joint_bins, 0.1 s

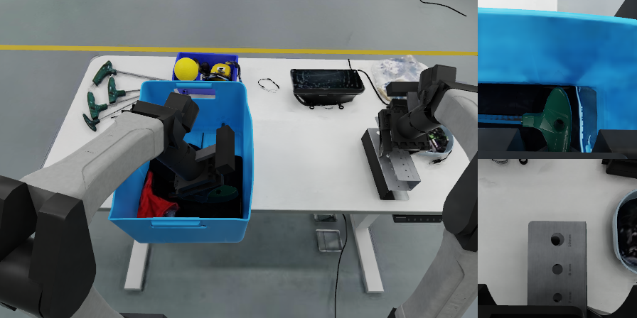R joints -14 118 98 -48 -5 -15, 434 -353 68, 39 0 -92, 3 -100 1, 52. L joints -16 97 75 -59 29 69, 299 115 87, -1 -51 -86, -100 -3 3, 23. Camera -26 38 685, 58 -1 -82, 2 -100 2

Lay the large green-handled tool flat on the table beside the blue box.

128 128 128 128 128 128 39 128 128 128 128 128 128 0
